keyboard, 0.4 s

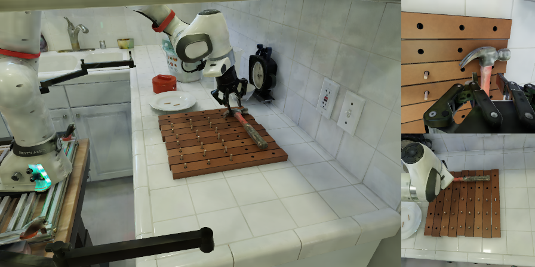R 125 421 893, 29 95 11, 92 -31 24, 38. Camera 500, 0 52 86, 100 0 0

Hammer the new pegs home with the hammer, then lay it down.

> d3 f2 w1 k1 x1
